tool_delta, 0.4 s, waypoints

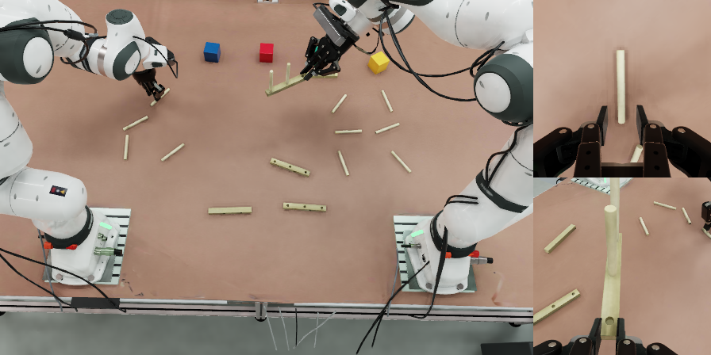R 131 927 740, -62 71 -33, -47 0 88, 17. L -369 1130 806, 1 100 0, 77 -1 -64, 33. Camera 1169, 1 91 40, 100 -2 0

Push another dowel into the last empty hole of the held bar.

R500500500500500500483 L512499521500499498501
